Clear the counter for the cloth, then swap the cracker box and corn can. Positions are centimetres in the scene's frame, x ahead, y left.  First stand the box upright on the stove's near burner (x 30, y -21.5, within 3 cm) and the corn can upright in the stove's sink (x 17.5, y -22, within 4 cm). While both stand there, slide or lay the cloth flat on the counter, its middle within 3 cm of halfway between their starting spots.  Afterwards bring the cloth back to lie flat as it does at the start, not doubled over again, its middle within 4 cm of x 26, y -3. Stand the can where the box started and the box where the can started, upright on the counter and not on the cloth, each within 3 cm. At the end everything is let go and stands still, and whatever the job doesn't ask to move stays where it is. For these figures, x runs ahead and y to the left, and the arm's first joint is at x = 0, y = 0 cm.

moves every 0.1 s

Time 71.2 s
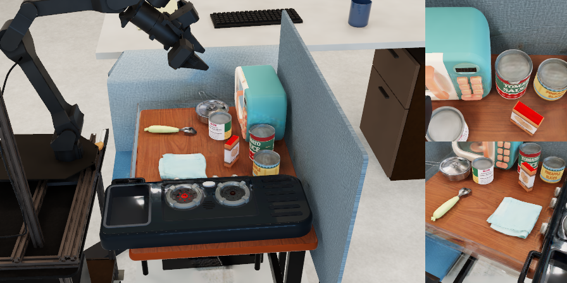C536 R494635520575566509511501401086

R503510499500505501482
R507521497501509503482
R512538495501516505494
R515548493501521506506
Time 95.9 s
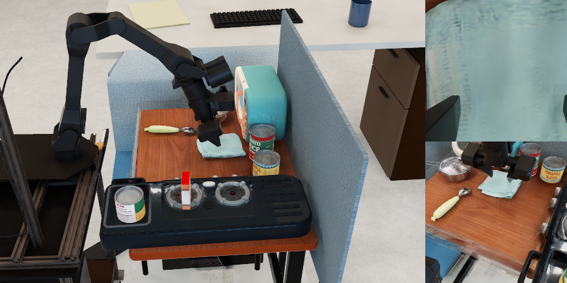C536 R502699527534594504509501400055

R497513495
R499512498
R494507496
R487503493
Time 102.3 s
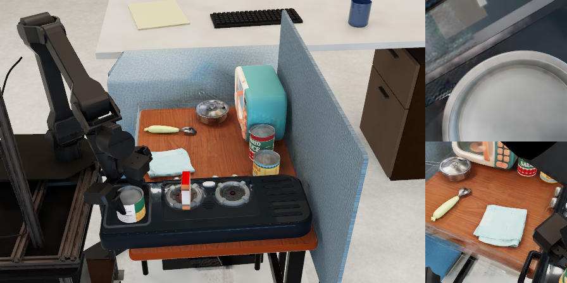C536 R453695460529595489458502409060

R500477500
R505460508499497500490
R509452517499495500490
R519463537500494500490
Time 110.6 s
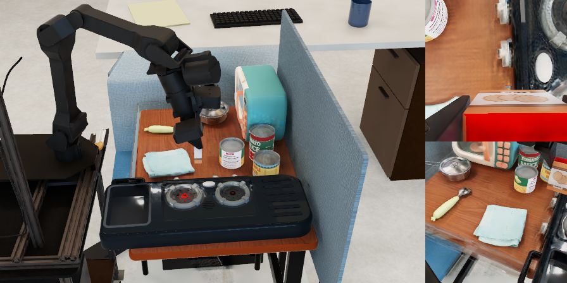C536 R492671490530595503503502400044

R515500566
R515500566
R515502566500499499490
R515504566
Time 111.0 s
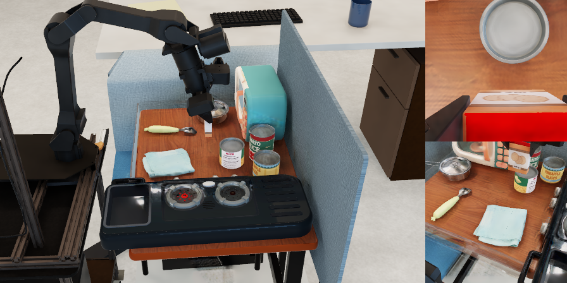C536 R498671517530595503505501400044

R515510565500499500490
R515514564
R512525554500498500490
R510533543
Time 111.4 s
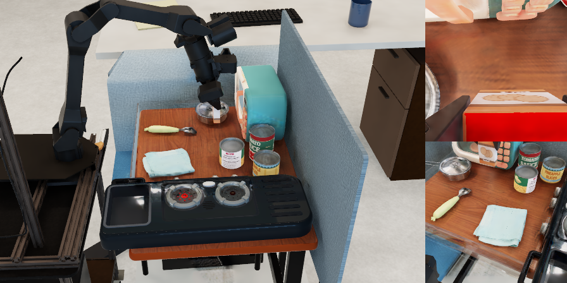C536 R503679540531595503508501400044

R506533524
R503527511500499500490
R501514502
R500505501
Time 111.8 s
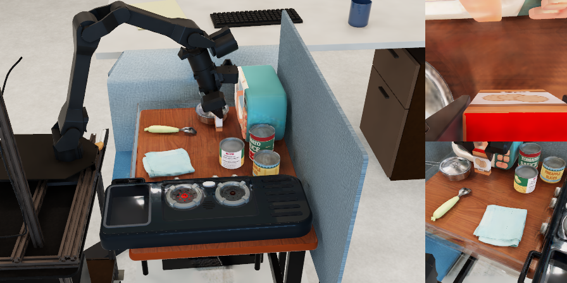C536 R504688545531595503508501400044

hold
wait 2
R503506501
R506512502
R505514501
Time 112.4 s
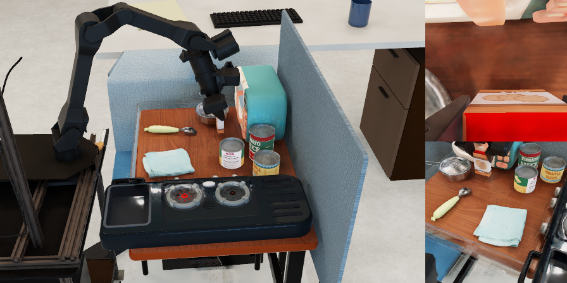C536 R506691545531595503508501400044

R501513500
R500510500
R500509500
R501505500500500500522
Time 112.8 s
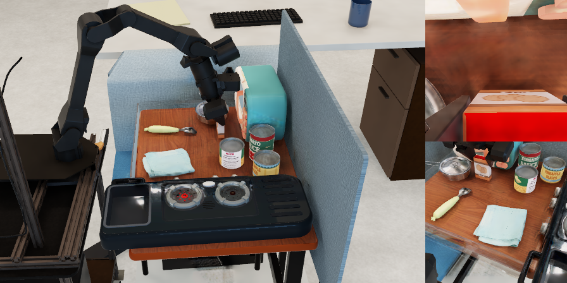C536 R506694545531595503508501400047

R500502500499500501522
R499502500499500501515
hold
hold
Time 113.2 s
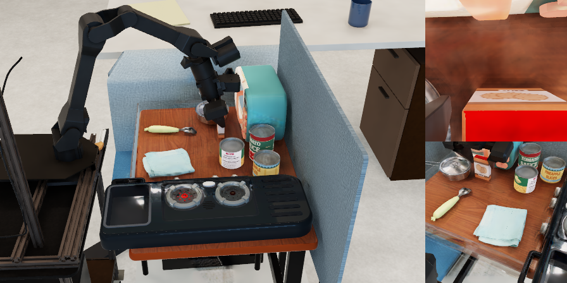C536 R506695545530595503508500400065

hold
hold
R500491500
R500481500
R500466500500500499500
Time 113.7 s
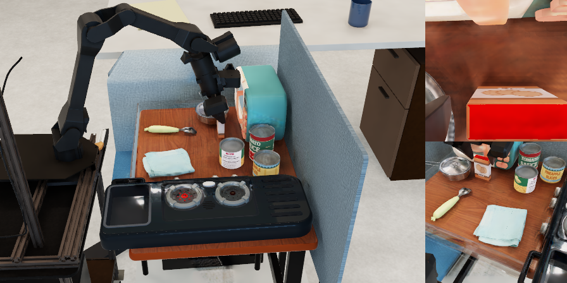C536 R506690545530595503508500400065

R500457499500500498500
R490453488501500496520
R481455479501500495520
R475468473500500495510
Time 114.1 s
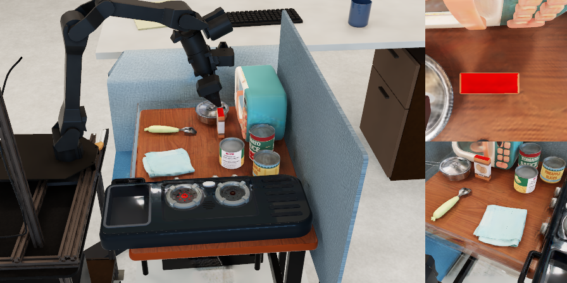C536 R501672540535593504508501400087

R474479472500500496500
R479489477
R486491484
R492496493
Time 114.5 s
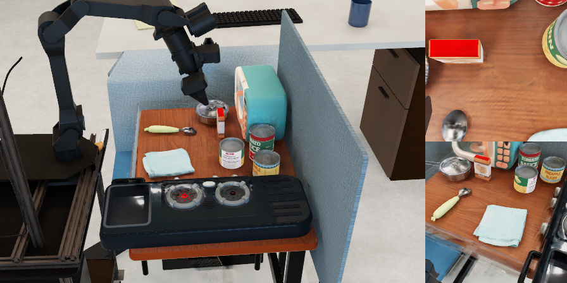C536 R494667532538592504508500400086

R497499498
hold
hold
hold
